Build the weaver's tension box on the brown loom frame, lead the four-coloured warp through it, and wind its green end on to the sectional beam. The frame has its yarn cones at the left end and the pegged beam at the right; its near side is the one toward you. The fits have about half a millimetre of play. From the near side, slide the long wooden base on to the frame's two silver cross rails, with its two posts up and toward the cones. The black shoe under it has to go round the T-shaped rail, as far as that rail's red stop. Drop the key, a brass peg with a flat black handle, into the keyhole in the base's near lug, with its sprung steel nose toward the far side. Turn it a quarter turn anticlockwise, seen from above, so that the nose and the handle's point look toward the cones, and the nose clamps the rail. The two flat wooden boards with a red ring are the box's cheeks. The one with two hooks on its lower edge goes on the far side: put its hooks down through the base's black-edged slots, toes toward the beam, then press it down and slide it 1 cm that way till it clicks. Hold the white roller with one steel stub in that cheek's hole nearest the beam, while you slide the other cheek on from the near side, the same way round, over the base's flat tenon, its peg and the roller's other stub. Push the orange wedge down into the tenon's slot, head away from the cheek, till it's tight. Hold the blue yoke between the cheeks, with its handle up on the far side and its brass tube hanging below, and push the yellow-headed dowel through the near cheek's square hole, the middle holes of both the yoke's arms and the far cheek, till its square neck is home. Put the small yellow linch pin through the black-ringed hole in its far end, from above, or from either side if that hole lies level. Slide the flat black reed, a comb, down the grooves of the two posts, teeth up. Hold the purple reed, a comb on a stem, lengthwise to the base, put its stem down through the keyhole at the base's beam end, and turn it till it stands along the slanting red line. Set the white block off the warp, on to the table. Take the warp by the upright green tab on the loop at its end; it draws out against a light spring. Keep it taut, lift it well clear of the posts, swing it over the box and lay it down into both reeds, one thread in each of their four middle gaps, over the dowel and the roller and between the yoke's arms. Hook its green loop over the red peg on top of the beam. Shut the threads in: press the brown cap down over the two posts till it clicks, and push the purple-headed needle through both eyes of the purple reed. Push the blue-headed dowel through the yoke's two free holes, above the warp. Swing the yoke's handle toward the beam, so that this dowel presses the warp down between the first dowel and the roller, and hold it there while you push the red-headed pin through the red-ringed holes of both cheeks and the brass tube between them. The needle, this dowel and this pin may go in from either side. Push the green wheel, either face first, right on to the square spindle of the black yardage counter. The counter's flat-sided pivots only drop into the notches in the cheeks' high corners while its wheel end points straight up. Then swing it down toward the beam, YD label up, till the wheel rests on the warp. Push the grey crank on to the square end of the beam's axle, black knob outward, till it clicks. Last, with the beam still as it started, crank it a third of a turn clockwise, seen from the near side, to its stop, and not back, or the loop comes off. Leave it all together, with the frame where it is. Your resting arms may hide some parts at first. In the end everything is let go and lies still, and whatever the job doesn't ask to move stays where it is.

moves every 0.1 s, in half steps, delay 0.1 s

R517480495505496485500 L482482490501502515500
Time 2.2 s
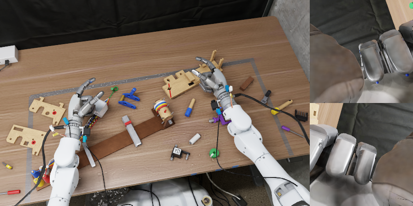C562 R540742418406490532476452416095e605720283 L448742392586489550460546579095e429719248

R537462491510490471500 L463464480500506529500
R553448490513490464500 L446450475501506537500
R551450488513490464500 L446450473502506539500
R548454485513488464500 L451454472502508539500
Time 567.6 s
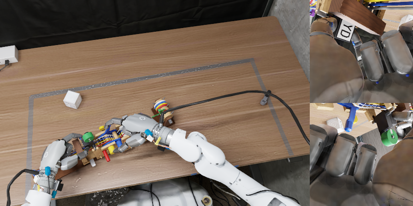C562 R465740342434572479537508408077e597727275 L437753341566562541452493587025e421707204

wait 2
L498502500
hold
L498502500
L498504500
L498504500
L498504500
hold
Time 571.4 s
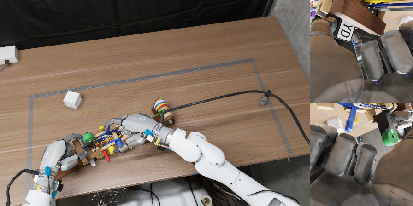C562 R465740342434572479537508408077e597727275 L438753340566563540452494587025e420706203

L500490502
L500490502
L500490502
L500490502
L500490502
L500494502
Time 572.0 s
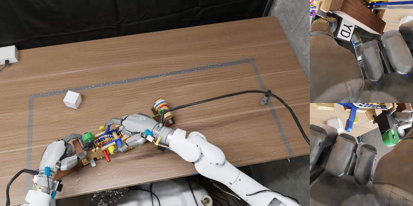C562 R465740342434572479537508408077e597727275 L437752340566563541452494587025e420706203

L502496502
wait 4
L504500501
L506500501
L506500501
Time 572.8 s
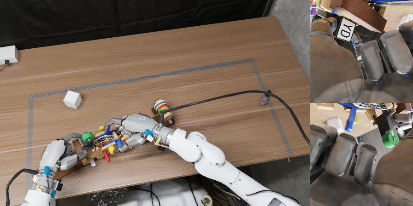C562 R465740342434572479537508408077e597727275 L438752341566563541452494588025e420706203

hold
hold
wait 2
L500500500502498500490
L498500500
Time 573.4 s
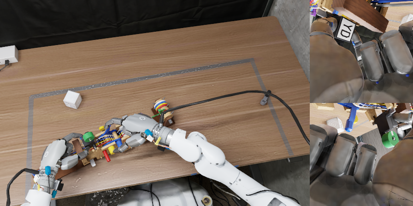C562 R465740342434572479537508408077e597727275 L438751341566563541452493587025e420706203

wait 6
L500502498
L500504498
L500506500
L500508500
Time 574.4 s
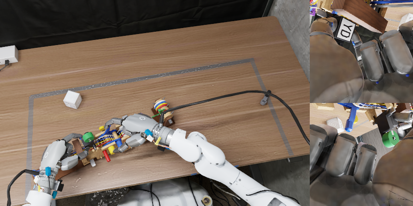C562 R465740342434572479537508408077e597727275 L438752340566563542451493587025e421706203

L502506500
L502506500
L502508500
L500500500
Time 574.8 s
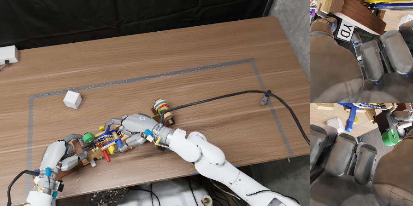C562 R465740342434572479537508408077e597727275 L437753341566562542451493587025e421707203

L500500500
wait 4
L500502500
L500504500
L500504500
L500504500
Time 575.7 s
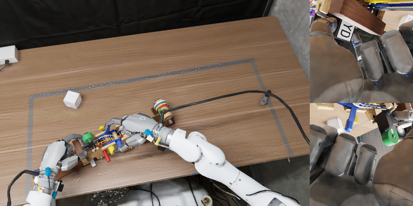C562 R465740342434572479537508408077e597727275 L437753341566562542451493587025e421707203

L500504500
L500504500
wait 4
L500502498
L498502498498500500490
hold
L498500500
hold
hold
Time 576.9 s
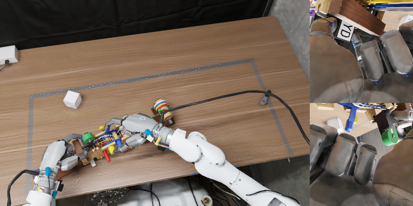C562 R465740342434572479537508408077e597727275 L438754340566563541452494587025e421707204

L498496502
L498496502
L498496502
L498496502
L498496502
L498496502
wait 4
L500504500
L502510500
L502514500
L502516498
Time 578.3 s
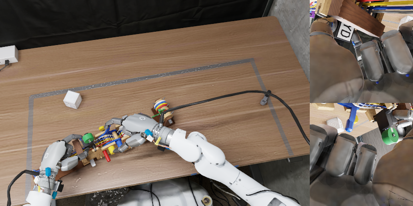C562 R465740342434572479537508408077e597727275 L437754341566562542452493587025e421707204

L502514498
L502512498
L502510498
L502508498
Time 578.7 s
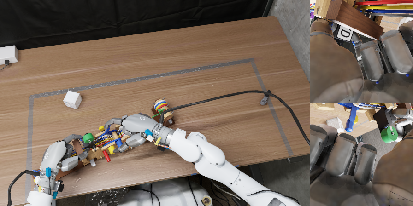C562 R465740342434572479537508408077e597727275 L437755341566562542452493587025e421707204

L503508496
L502506498
L502504498
hold
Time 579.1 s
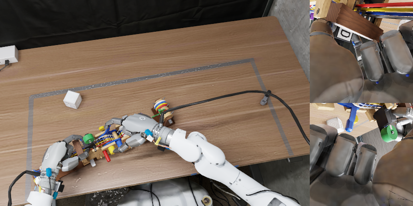C562 R465740342434572479537508408078e597727275 L437755341566562542451493587025e421706204

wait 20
L502494502493500513490
L501488504487500526490
L504486503485500532490
L505486503485500532490
L505486503483502531490
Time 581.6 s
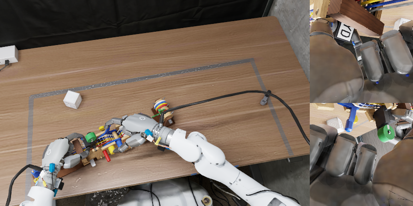C562 R465740342434572479537508408078e597727275 L438754341552578535452493587025e418702201

L505486503483502531490
L507488504485500532490
L507488504485500532490
L509490504485502532490
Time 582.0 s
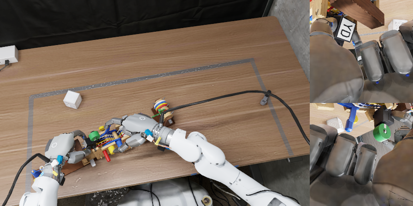C562 R465740342434572479537508408078e597727275 L439753341532591524453493588025e414698203

L509490506483502531490
L511492506483500531490
L511492506485500532490
L511492506486502530490
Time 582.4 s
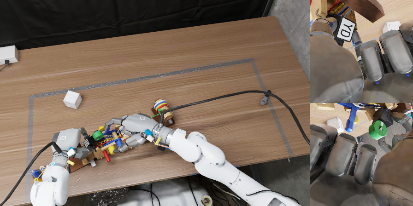C562 R465740342434572479537508408078e597727275 L440752342510599513455492589025e408694212

L511494506484502529490
L511496508483500531490
L513496509483500531490
L512496511484502529490
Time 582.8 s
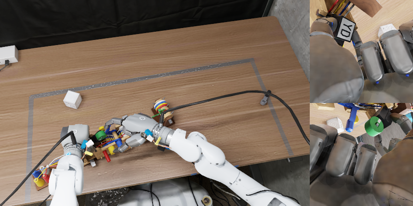C562 R465740342434572479537508408078e597727275 L441751342487599502457493590025e405695226

L512498511484502529490
L512498511484500529490
L512500511484500529490
L509500508491502516490
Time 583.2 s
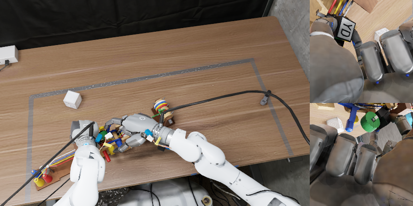C562 R465740342434572479537508408078e597727275 L443751343466594490457494590025e408700239

L507500507495502503490
L505500503
L504500503
L504500503
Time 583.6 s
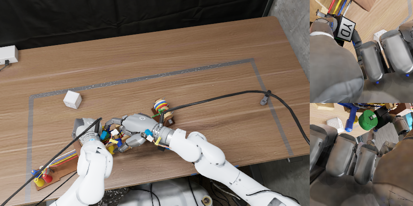C562 R465740342434572479537508408078e597727275 L443751343464593489458495590025e409702243

L504500503
L504500503
L504500503
L504500501500502500514
L502500500500500500511
L502498500500500500520
L500494500500500500514
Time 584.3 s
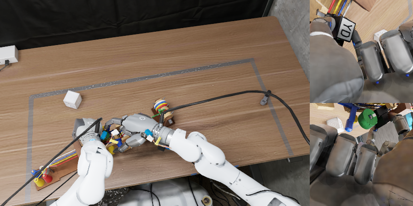C562 R465740342434572479537508408078e597727275 L443751343464593488458495590036e410702243

L500490502500500500507
L499488504
L499488506
L499490506e493490505
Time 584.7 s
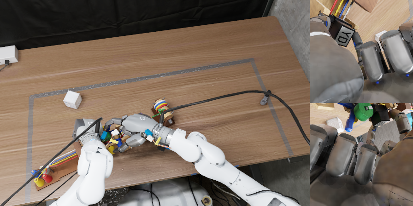C562 R465740342434572479537508408078e597727275 L443751343464593488457496590042e409702243

L499492504e493490505
L497492504
L499492504
L497494504
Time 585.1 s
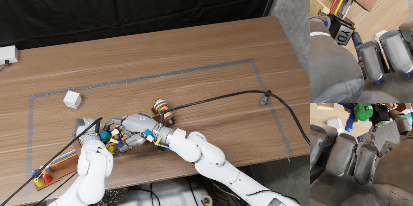C562 R465740342434572479537508408078e597727275 L443751343464593488458496590042e409701244

L497496504
hold
hold
hold
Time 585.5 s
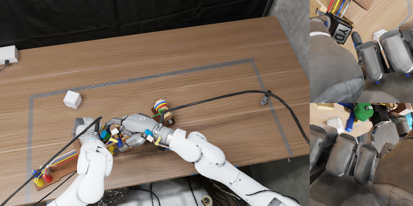C562 R465740342434572479537508408078e598726275 L443750344464593488458495590042e408700244

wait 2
R527496509503498495500 L502474498502502498500
R556492517506496491500 L500446500503504496500
R572486529510498490500 L493442503512508492516
R574486529510498490500 L489454506519510488516
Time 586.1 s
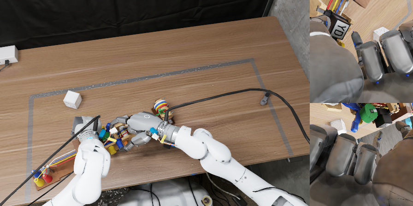C562 R473739344438576480540509409078e603724276 L444743344468594493461493592050e405695241

R571488523510496490500 L486472497517510487507
R572490525511496488500 L481478494517512487500
R572490525511496488500 L475480495517512487500
R574490525511496488500 L469478494517510489500
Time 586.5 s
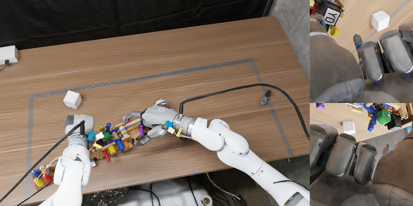C562 R487737349444581484544512411078e612719278 L442738344480598507467487594056e399681231

R547494518506498493500 L478486496511506496500e500460449
R547494518506498493466 L480488496512510492500e516518422
R560494516508496489466 L475492493513510484500
R576494528511498488490 L459492490513508484500
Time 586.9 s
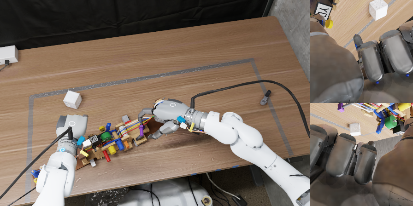C562 R498736352450585486547514413043e619714279 L439734344488598518474479594056e399675219

R549496518506498493500 L465498491508504491500
R549500518506498491500 L466496495510504490500e527534448
R562498519508496489500 L470492498515510487500e529534449
R574494527511498488500 L458492496515508485500
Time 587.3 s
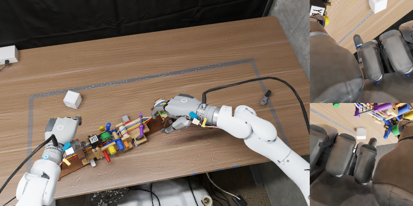C562 R511734356456590491550516415043e625708279 L434733343499596529479472594056e404682206

R549498518506500491500 L466496497510504492500
R550500516506498491500 L466496497510504490500
R562500517508494489500 L470494498513510486500
R576498528511496488500 L456496495515510485500
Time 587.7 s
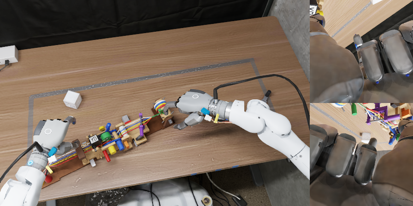C562 R520734359462592494553516417043e630703279 L430731343508593536482466592056e407684202

R549498520506500491500 L466498497510504492500
R547500518506498491500 L468498498508504491500
R560502516508496489500 L472490498515510487500
R574500525511496488500 L459492500515512485500
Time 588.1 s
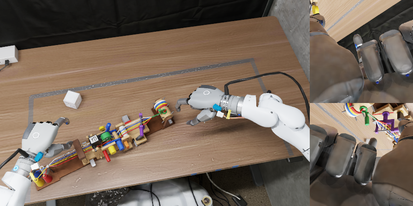C562 R531734362468595498557517419043e634697279 L424729343519588544485458590056e407685202

R549500518506498491500 L472500498508506491500
R549502518506498491500 L473498501510506492500
R562504519510496490500 L478492498515512487500
R574504527513496486500 L465496499515512487500
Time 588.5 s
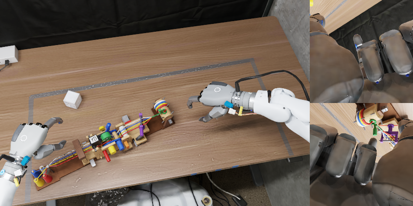C562 R542734366475597503560518422043e637692279 L420727342530581550487451586056e406685206

R549504518506498491500 L475500501508506491500
R547504518506498491500 L487504502
R559504520510496490500
R572504527511496486500
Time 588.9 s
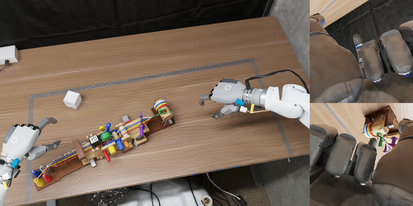C562 R553735370482598509564518425043e639688279 L417727342534578552488449585056e404686210

R547504518506498491500
R547504518508498491500e498506502
R559508522511496488500e496508501
R568508528513496488500
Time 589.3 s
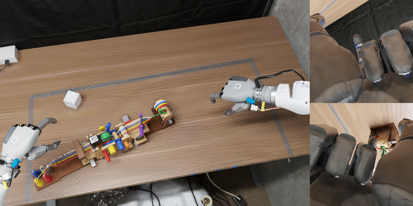C562 R565738373491599514568517428043e639686280 L417727342534578552488449585056e404686210

R543500519507498493500
R543504517507498493500
R557512522511494488500
R568516526511496486500
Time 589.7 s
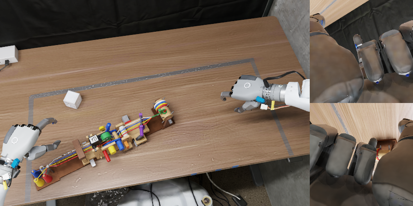C562 R576740377498598521571516432043e639685281 L417727342534578552488449585056e404686210

R541504519508498491500
R540508516508496491500
R553516521513494488500
R562520527513496486500
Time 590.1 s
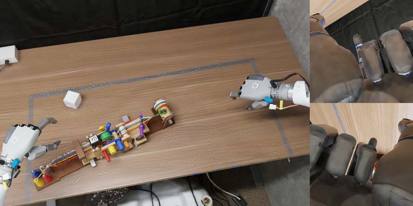C562 R586744381506596528575514435043e639685282 L417727342534578552488449585056e404686210

R535510517507498493500
R534514515507496493500
R549526520513494488500
R556532524513494486500
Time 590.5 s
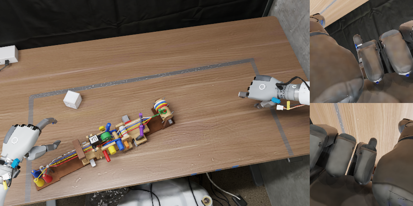C562 R596748385513593535578512439043e639685282 L417727342534578552488449585056e404686210

R532518515507496493500
R530524512508496491500
R543536519511494486500
R551548519511494484500
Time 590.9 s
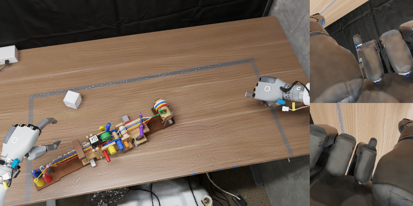C562 R605753389519588544582510443043e639684282 L417727342534578552488449585056e404686210

R531534508506496491500
R527534508506496491500
R534542513509496487500
R533546511509496487500
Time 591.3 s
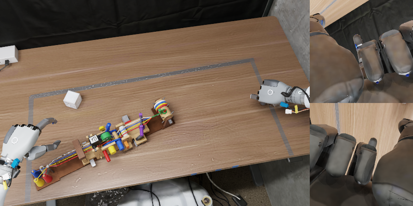C562 R613760392525583550584507446043e639684282 L417727342534578552488449585056e404686210

R523538507506496491500
R512524502e494518499
R505522503502498498500e491522502
R500516510
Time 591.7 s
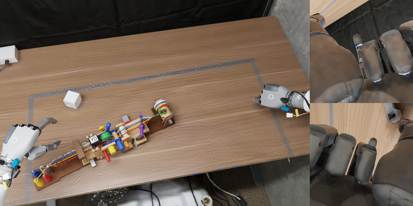C562 R616766393528580553586504449043e638687282 L417727342534578552488449585056e404686210

R504516509
R505516507
R503516507500500498500
R501514506
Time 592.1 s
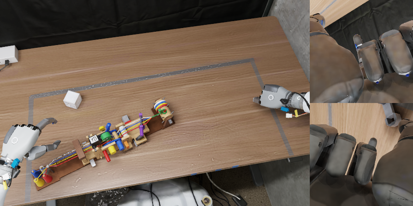C562 R618769395528579554586504449043e637689283 L417727342534578552488449585056e404686210

R501514506
R503514505
R502508502
R500504502
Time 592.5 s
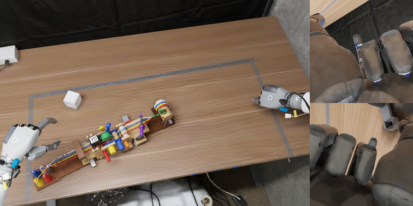C562 R618772396529579554586504449043e636689285 L417727342534578552488449585056e404686210

hold
hold
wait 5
R501512504502500500494
R502524509502500500494
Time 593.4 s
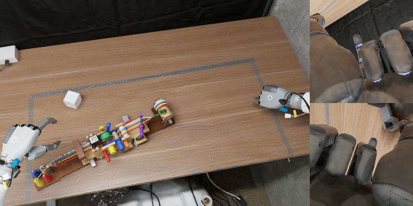C562 R618772397529579555586505449043e635690285 L417727342534578552488449585056e404686210

R503528507
R499514504
R501508506
R503510507
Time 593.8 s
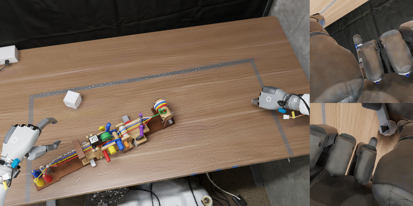C562 R619776398528579555586505449040e633692287 L417727342534578552488449585057e404686210

R503514507
R501514506
R499508504
R499506504500500500492
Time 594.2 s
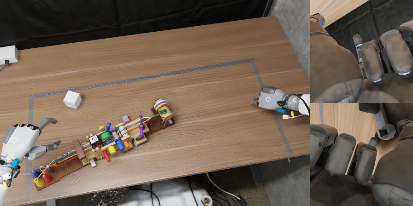C562 R619779399528579555586505449040e632693288 L417727342534578552488449585057e404686210

R501506504500500500492
R502506502
R502504502
R500502502500500500470
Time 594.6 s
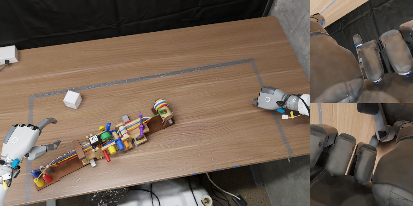C562 R619780399528579555586505449031e632693289 L417727342534578552488449585057e404686210

R500500500500500500469
R500500500500500500482
R500500500500500500482
R500500500500500500482
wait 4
R500464500
R500426500
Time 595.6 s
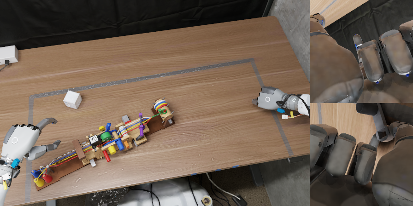C562 R619778399528580554586505449021e632692289 L417727342534578552488449585057e404686210

R505402503
R505402503
R504408501
R504406501
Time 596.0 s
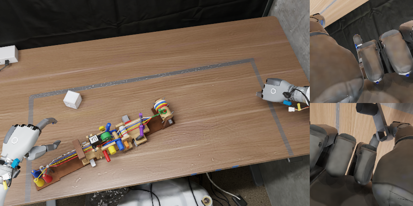C562 R619760399528579554586505449021e636685287 L417727342534578552488449585057e404686210

R506442501
R506478501
R503502496
hold
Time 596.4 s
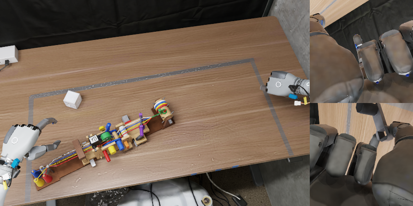C562 R619752399528579555586505449021e638682286 L417727342534578552488449585057e404686210

hold
hold
R498498500e500500500
R489496502502498502490e500500500
R477490503503498507490e500500500
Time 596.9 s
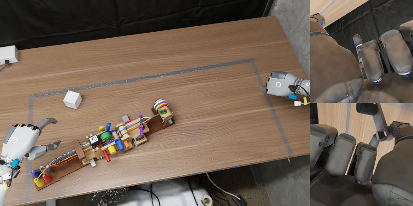C562 R619752399528579555586505449021e638682286 L417727342534578552488449585057e404686210

R462486505502498511490e500502500
R454482505503496513490e498502502
R443476509507494518490e498504500
R431470508506494522490e498504500
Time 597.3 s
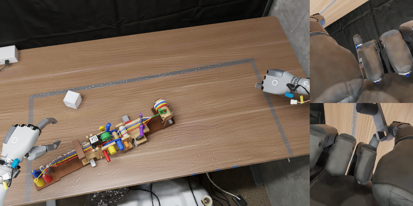C562 R610748401519579558586515451021e638682286 L417727342534578552488449585057e404686210

R423466505505494526490e498504500
R417456506507494528490e498506500
R415446507508494530490e498506498
R411440504508494532490e498506498
